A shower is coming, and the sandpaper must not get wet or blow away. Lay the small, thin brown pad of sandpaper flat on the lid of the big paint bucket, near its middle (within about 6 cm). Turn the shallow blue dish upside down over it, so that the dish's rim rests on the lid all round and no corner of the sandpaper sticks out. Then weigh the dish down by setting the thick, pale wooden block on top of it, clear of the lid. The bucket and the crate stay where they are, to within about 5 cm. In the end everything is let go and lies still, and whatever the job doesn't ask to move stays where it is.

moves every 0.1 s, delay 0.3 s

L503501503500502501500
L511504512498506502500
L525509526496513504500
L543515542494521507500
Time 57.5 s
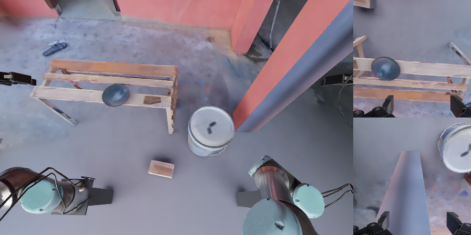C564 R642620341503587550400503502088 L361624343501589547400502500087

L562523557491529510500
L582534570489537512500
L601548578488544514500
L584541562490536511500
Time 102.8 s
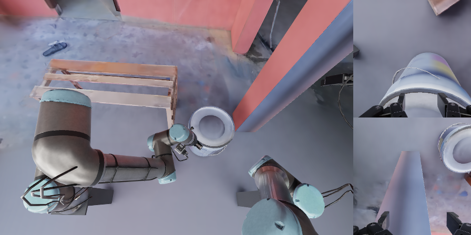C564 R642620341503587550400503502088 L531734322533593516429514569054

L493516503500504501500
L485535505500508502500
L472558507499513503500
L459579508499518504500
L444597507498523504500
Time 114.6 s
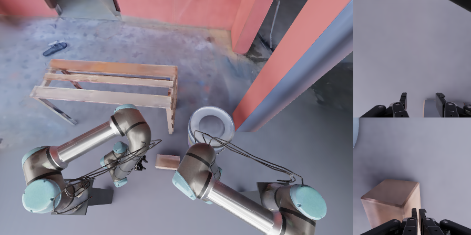C564 R502818292463583541482537409007 L444821302539590481516514598048

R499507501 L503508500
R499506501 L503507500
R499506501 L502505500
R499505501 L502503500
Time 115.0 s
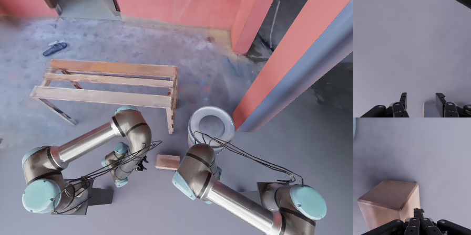C564 R502820292463583542482537409000 L445823302539590481516514598048

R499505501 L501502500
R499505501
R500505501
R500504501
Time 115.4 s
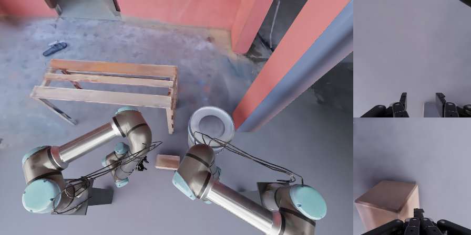C564 R501821292463583541482537409000 L446825302539590481516514598048

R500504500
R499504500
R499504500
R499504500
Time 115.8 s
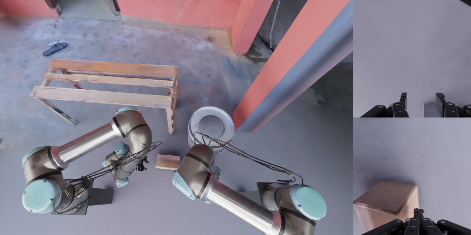C564 R501822292463583541482537409000 L446825302539590481516514598048

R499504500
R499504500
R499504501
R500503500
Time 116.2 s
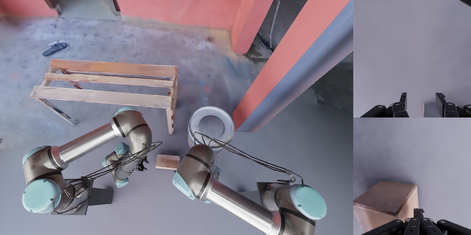C564 R501823292463583541482537409000 L446825302539590481516514598048

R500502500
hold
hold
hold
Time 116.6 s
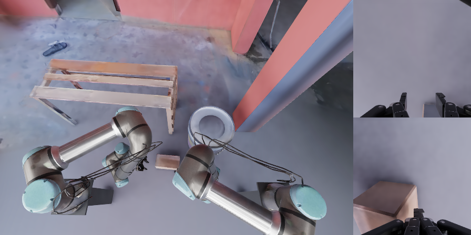C564 R500824293463583541482537409000 L446825302539590481516514598048

R506500499501500498500 L504500505502498499500
R512500499503500497500 L509500509503498498500
R513500498503500497500 L509500510504497498500
R517499498504500496500 L513500512505497497500
R519499497504500496500 L514500514505497497500
R517499497504500496500 L513500512505497497500
R519498498504499496500 L514500514505497497500
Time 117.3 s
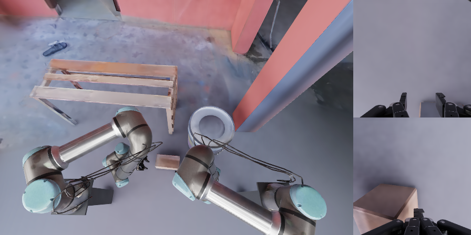C564 R502824292465583543483539410000 L447825304541590483514512598048

R520498498505499495500 L514501515505497497500
R517498498504499496500 L512501513504498498500
R518498501505499495500 L514501513505497497500
R519499504506499495500 L516501513506497497500
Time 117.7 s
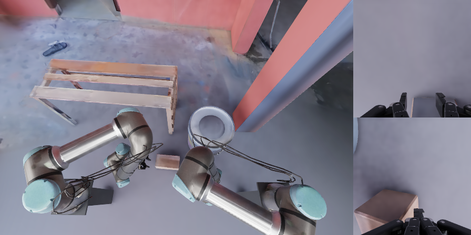C564 R507824292468583546484543411000 L450825307543589488512507599048

R516499505505500495500 L514500511505497497500
R515499509505500495500 L517500509504498498500
R513499513505500495500 L519500507503499499500
R510499513504499496500 L516501504
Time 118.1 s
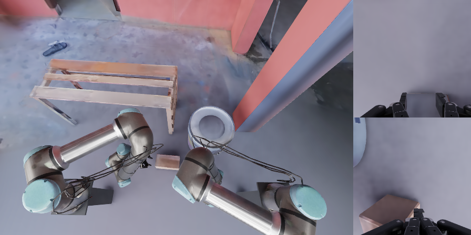C564 R511824292471582549486547413000 L453825310545589493510503599048

R508499516504499496500 L513500503
R505499518504500496500 L509500502
R503499517503500497500 L506500501
R503499518503500497500 L504500501
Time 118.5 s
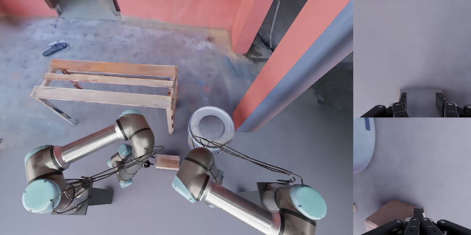C564 R514824294474581552489551415000 L457825312546589496509500600048

R502500517503500497500 L503500501
R502499516503500497500 L502500501
R501499515503500498500
R501499514502500498500
